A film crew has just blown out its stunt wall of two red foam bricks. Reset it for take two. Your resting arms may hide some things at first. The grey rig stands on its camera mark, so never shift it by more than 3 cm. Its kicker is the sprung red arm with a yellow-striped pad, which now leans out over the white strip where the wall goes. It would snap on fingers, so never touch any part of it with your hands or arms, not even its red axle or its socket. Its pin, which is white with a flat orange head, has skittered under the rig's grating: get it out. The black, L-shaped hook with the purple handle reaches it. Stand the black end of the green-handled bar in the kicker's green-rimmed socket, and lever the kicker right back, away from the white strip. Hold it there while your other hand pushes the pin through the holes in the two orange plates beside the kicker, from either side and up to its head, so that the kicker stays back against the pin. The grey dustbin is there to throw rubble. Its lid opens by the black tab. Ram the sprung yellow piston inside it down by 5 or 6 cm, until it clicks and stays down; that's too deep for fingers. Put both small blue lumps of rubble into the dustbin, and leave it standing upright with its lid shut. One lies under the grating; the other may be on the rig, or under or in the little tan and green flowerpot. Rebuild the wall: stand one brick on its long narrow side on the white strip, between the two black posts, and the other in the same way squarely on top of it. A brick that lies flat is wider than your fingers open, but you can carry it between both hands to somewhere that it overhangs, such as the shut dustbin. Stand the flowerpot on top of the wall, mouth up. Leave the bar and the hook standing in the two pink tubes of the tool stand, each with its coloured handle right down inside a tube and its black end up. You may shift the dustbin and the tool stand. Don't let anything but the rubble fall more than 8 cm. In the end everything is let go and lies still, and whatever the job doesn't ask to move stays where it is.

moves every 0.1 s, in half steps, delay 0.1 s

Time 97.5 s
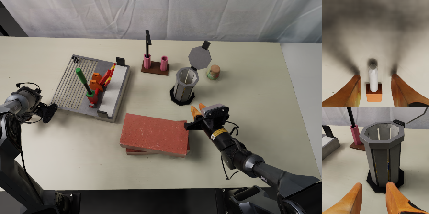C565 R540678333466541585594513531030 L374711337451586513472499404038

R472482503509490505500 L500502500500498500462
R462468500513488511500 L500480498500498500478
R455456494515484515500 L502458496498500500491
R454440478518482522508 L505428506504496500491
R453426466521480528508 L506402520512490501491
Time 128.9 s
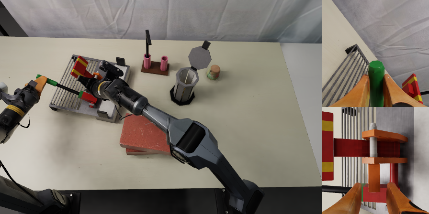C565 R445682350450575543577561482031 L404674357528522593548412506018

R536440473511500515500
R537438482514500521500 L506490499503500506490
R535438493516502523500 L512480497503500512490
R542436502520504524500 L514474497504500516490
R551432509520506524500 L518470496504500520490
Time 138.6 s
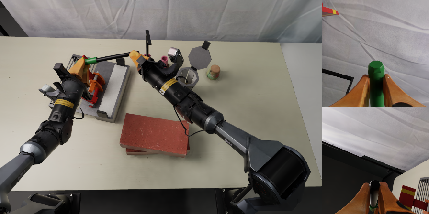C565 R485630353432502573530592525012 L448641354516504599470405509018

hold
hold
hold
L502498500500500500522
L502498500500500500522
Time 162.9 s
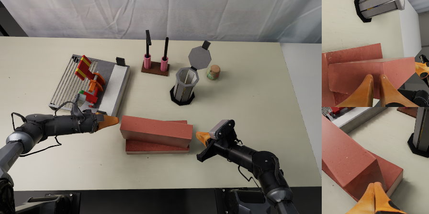C565 R539675305440559553576520562000 L474669316586544526547413489010

R510510499 L472454523520500518510
R510510501 L474458525528504521507
R510510501 L482462524534510523510
R508508499 L488468523536512523507
R504508500 L496474520538516522509
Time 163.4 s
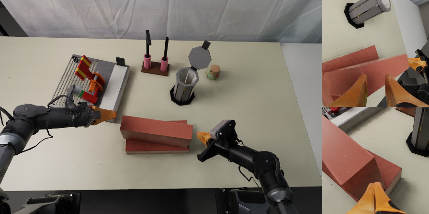C565 R540675305441560554576520562000 L473658316585546525552420471025

R502506500 L504478516538520522506
L511482513536522523509
L515484513536524523507
L517490512536524521509
L519494514536524521506
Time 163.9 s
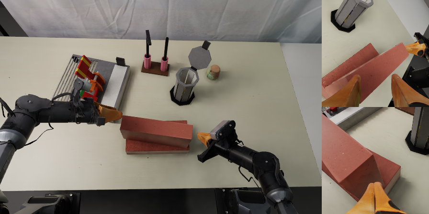C565 R540676305441561554576519562000 L478653314585550518550436442040

L522500516534526519508
L524506518532526519506
L526512518530526517508
L526516518530526517506
L528518519530528517508
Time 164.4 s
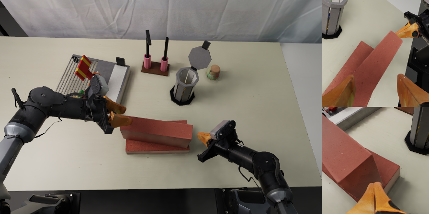C565 R541676305442561554577519561000 L486652311583555507536455418053

L528522521530528517505
L528526521530528515508
L528528521530528515506
L529532525530528515508
L527536528530528515505
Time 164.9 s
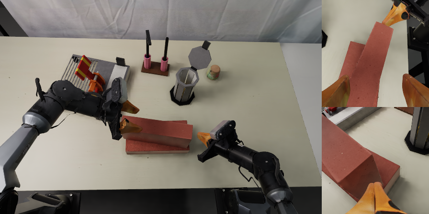C565 R541676305442561554577519561000 L494655308578562494514473405066

L523538530530526515507
L519536532527520513505
L511530535523512510500
L508526537519508510500
L506524540519504508500
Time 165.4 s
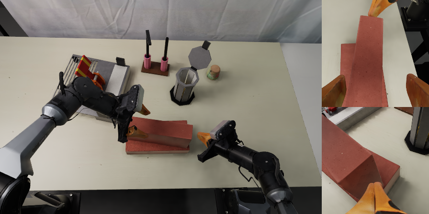C565 R541676305442561554577519561000 L499661307571568485492486401074

L506524540517502508500
L504524540517502506500
L504524542517500506506
L504524542517500506506
L502520542515498507500
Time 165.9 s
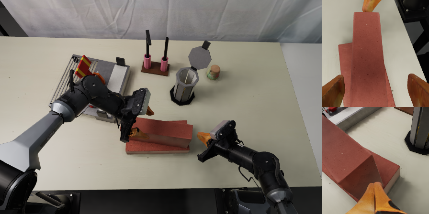C565 R541676305442561554577519561000 L501664307567572482482492402078

L500514540513494505500
L498510540510490503500
L498510538510488501500
L498510538510488501500
L496510539508488501500
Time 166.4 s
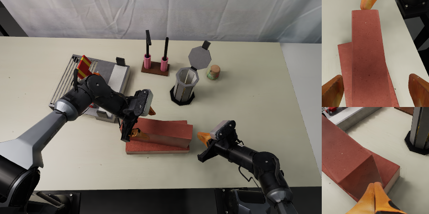C565 R541676305442561554577519561000 L501666308566573482479494402079

L495508531506490501500
L496504520504494502500
L495502515
L497500508
L499500506
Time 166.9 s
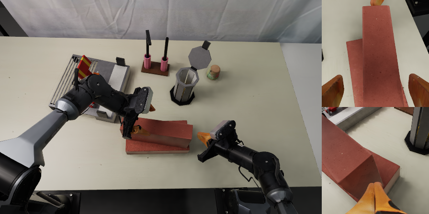C565 R541676305442561554577519561000 L501667312566574487483497402079

hold
hold
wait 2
L501516492500496500500
L501532486500494500500
L502546482500494500500
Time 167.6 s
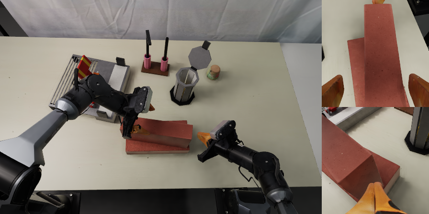C565 R541676305442561554577519561000 L501669312565575487484497401079

L504546482500494498500
L508538483
L509536485
L509522489
L509512491
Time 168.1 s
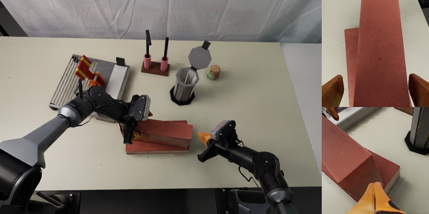C565 R541676305442561554577519561000 L500678311565575491489498401079

L507504489498502498460
L507502489498502498460
L507502489498502498460
L507502487498502498460
L505502489498502498460
